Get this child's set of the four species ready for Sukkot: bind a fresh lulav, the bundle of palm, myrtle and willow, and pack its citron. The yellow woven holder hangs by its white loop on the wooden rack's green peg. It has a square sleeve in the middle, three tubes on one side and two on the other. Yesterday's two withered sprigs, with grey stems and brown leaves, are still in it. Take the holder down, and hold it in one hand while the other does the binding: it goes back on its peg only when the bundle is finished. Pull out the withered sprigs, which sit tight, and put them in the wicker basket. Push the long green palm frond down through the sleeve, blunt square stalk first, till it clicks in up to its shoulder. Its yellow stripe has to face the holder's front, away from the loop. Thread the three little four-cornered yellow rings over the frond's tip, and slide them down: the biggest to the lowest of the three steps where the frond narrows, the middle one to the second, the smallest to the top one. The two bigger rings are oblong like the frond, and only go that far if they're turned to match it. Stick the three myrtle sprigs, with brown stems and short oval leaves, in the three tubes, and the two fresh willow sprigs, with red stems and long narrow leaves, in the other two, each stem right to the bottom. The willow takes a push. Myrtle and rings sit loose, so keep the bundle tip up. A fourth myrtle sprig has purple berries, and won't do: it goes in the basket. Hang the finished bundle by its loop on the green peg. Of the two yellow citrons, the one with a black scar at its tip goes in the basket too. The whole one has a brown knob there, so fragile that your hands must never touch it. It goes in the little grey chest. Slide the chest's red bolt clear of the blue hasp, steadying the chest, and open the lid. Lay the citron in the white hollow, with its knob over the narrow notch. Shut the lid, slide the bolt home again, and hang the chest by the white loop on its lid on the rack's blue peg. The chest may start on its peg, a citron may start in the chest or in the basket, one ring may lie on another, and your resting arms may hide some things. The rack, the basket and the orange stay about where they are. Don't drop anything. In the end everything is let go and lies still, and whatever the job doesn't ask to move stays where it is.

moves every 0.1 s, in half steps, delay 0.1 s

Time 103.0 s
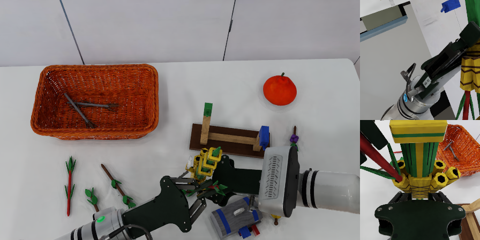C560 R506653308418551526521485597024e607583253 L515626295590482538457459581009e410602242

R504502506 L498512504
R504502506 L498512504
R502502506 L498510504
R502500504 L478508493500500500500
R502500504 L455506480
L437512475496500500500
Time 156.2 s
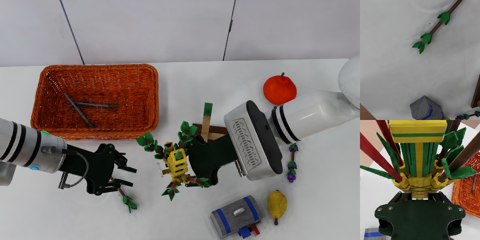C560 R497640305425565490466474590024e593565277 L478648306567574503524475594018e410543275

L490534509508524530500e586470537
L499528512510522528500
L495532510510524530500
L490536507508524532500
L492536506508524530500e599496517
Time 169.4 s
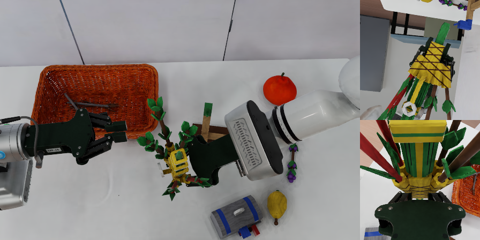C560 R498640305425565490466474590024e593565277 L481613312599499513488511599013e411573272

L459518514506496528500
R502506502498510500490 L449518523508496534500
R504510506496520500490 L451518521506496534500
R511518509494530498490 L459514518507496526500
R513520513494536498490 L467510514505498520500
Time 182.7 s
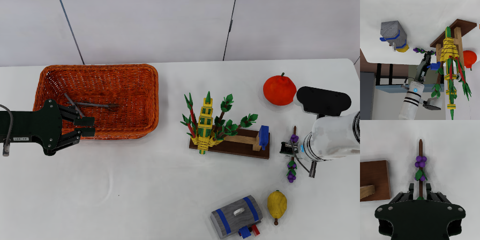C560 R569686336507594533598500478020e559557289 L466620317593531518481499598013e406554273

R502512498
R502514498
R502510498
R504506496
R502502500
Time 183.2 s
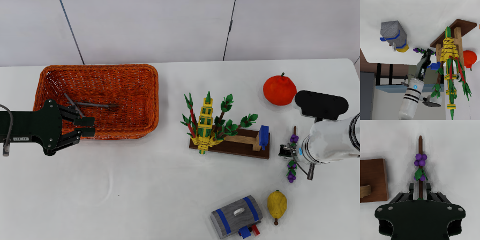C560 R569688335507594533598500478020e559560289 L466620317593531518481499598013e406554273

R502502500500500498481
R502502500500500498481
R500500500500500500490
R500500502500500500495
R502500502500500500495
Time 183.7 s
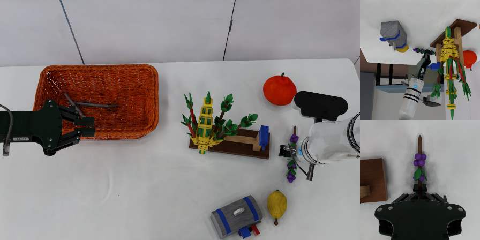C560 R569689335508594533597500478006e558561289 L466620317593531518481499598013e406554273

R502500500500500500495
hold
hold
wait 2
R500478500 L504512496500506506500
R498456498 L505524490503512514500
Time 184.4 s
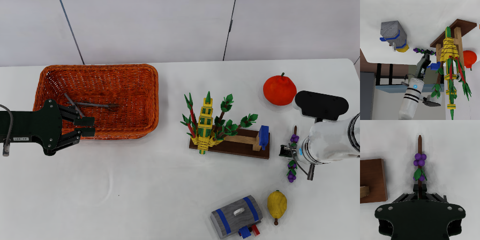C560 R569689335508594533597500478006e558561289 L466620317593531518481499598013e406554273

R492436496500496500495 L511536485505518520500
R485428489500490502495 L513542485505522524500
R487448491502492502495 L511530489503516518500
R485456483502490502495 L510524491503514514500
R474454465500482502495 L507530488505514516500
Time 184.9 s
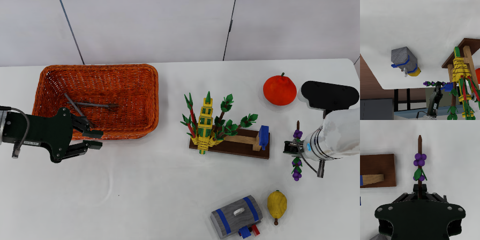C560 R567676331505594532599501483006e560546289 L468628315589546506496494600013e411552276

R470448458498478504495 L511532487505516518500
R481464481500488502495 L508518492503510512500
R483466477500488502495e491464490 L508518492503510512500
R474460461500482504495 L507528488503514516500
R465454452498472502495 L509530489503516518500
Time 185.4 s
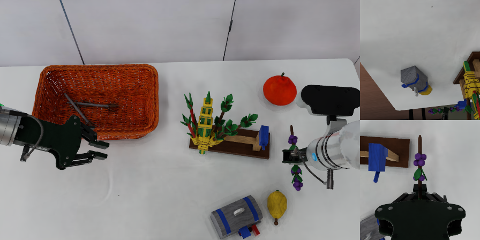C560 R561666322498595531600503497006e561535286 L469634312582557499508490599013e416550279

R481466477500486502495 L508520492503512510500
R477470475500484502495 L507520490503512512500
R464468462500478502495 L507528488503514516500
R457464452500476504495 L511530487505516518500
R450472461502474504495 L511534487505518520500
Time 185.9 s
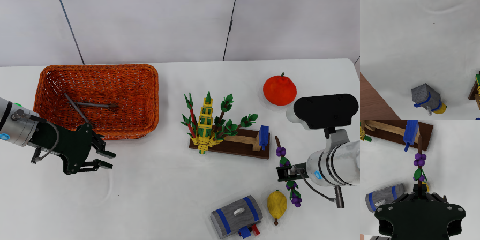C560 R553658311490595529599505516006e560526283 L471641310574567492520489597013e422547281

R446482461500472502495 L511536487503518522500
R446488465500474500495 L511532487503516518500
R442500469500476500495e444500497 L509530485503518518500
R434510472502474500495 L507532486505518520500
R434514470502472498495 L511532485505518518500
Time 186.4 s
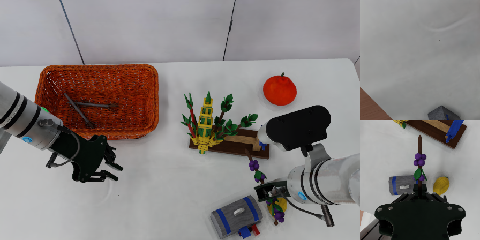C560 R541655304483595527594507534006e554522281 L472648308561578486534491593013e430545284

R436522473502474498495 L509530485503516518500
R435528479502476498495 L509532487503516518500
R435532481502476498495 L511532487503516518500
R457522486500484498495 L507520490503510512500
R459524490500486498495 L505516490502508508500
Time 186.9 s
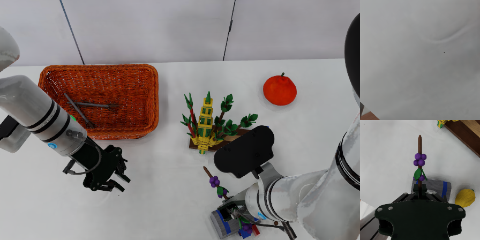C560 R523661298478594524583505555006e536529280 L474656305545588481548494587013e442544285

R449532491502482498495 L502518492503508510500
R437538487504478498495 L506520492501510510500
R461526490502486498495 L506512494500508506500
R459526490502486498495 L502506496
R449534491502482498495
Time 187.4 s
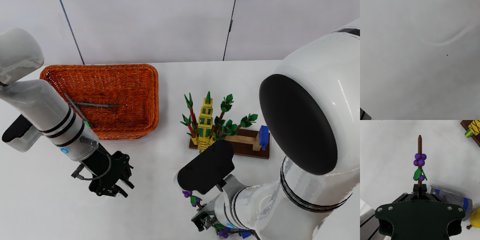C560 R512667296476594523575503566006e526536278 L476659304538590480554496584013e447544285

R437540485502478498495
R463528490502486498495
R463528490502486498495
R457534490502486498495
R451536489502484498495
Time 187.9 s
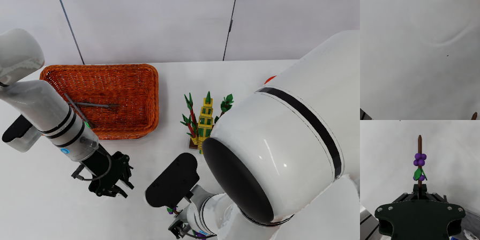C560 R501674294474594522566501575006e519542275 L475659303538590480554496584013e447544285

R475526491500490498495
R488526495
R496532496500498498495
R498532494
R500528496
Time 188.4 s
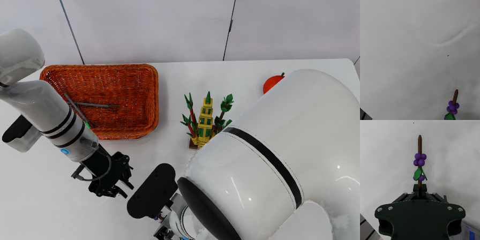C560 R493682293472594520560500580006e515550272 L475660303538591480554496584013e447544285

R500520498500498498495
R504516498
R504516498
R504516498
R502516498
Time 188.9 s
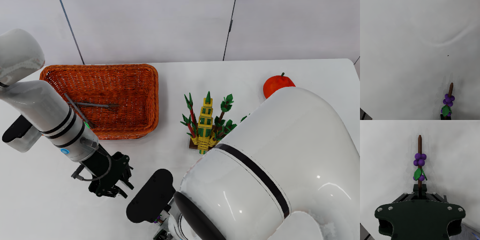C560 R492686293473594520559500581006e514554272 L475660303538591480554496584013e447544285

R504516500
R504512500
R504506500
hold
hold
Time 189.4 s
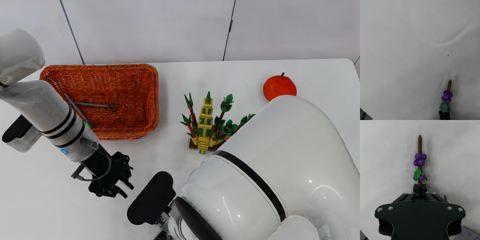C560 R492688293473594520559500581006e514557272 L475660303538591480554496584013e447544285

hold
R502500500500500500514
R502500500500500500512
R502500500500500500510
hold
hold
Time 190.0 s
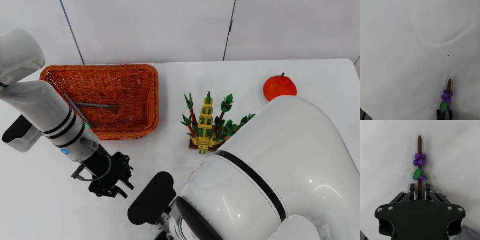C560 R493688293473594520559500581017e514557272 L475660303538591480554496584013e447544285

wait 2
R502476500
R506452498
R502432502
R502424506
R500448506
R521460509
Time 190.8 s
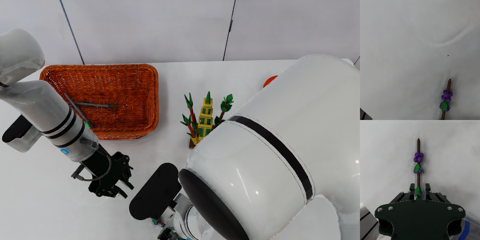C560 R495676292473594520559500581017e516545273 L475660303538591480554496584013e447544285

R546464506
R563460511
R534474508
R536476508
R550472507
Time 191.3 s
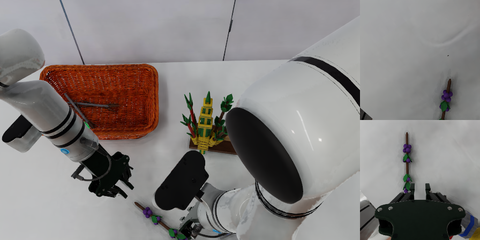C560 R505669293473594520559500581017e522537276 L475660303538591480554496584013e447544285

R569470508
R538480506
R540480508500504502500 L512508493500500502506
R552474507 L523516487500502504506
R569472508 L531520482500502504505
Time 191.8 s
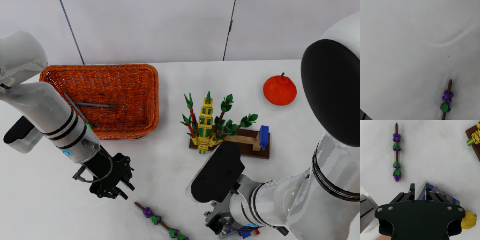C560 R519663295473594520559500581017e533531280 L476661302536591480555497584015e448544285

R538480508 L522512491
R540480508 L529518486500502502500
R554476507 L541528482502504504500
R571472508 L552536469500504506500
R542480508 L533522480
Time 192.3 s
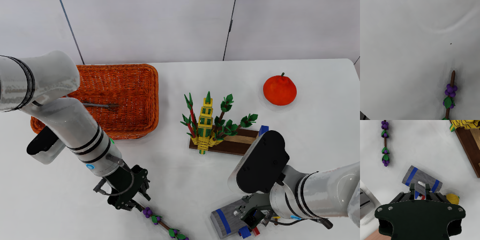C560 R531658296473594520559500581017e547526282 L483666299533592480556497582018e454546285

R542480508 L531524482500504502500
R554476507498502502500 L535532484502502504500
R573470510 L545538476500504504500
R547478513 L529522484
R545480512 L514522493
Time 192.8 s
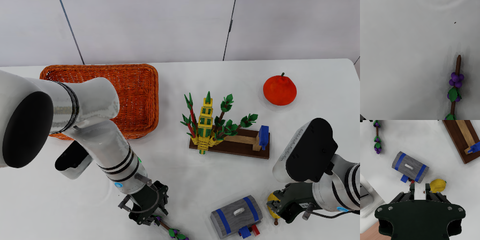C560 R544652297472594519560502580017e567520279 L491673294528594480558500581018e463550283

R544478508 L508526500
R557478511 L504528496
R545482510 L504522498
R522486507 L502514500
R514488507 L502506498
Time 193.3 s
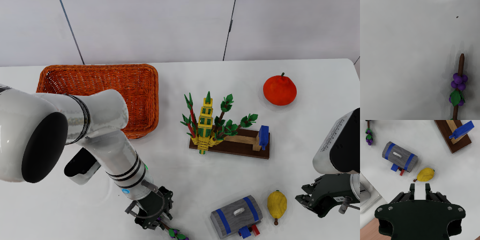C560 R557647298473594519561501579017e577516274 L493679293528594480559500581018e464556282

R516490507
R518492507
R512492505
R512492505
R510492505
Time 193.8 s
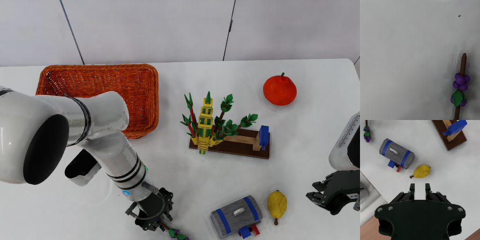C560 R561645299472594519560501580017e577515273 L494680293528594480559500581018e465556282

R510492505
R510494505
R506496504
hold
hold
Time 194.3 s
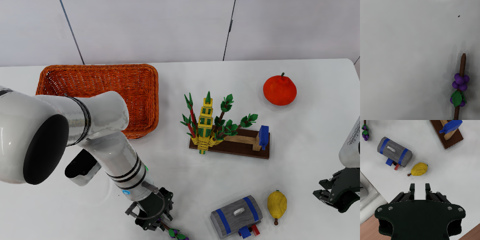C560 R563644300472594520560501580017e577514273 L494680293528594480559500581018e464556282

hold
L500506500
L500512500
L500512498
L498512496
L498512496
